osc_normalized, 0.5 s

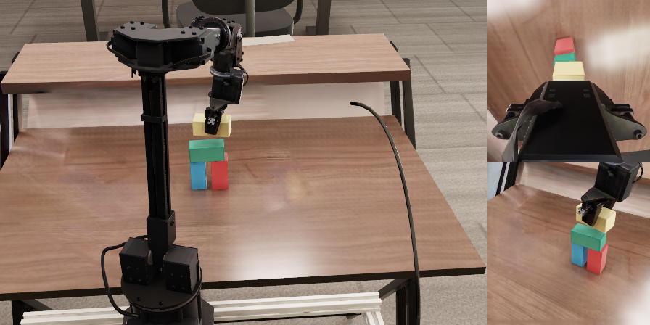R 313 -60 131, 2 15 -99, -99 15 1, 28. Camera -522 -89 607, 83 -2 -55, -3 -100 0

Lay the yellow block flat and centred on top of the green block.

[0.007, 0.056, -0.036, -0.003, -0.016, 0.232, 1.00]
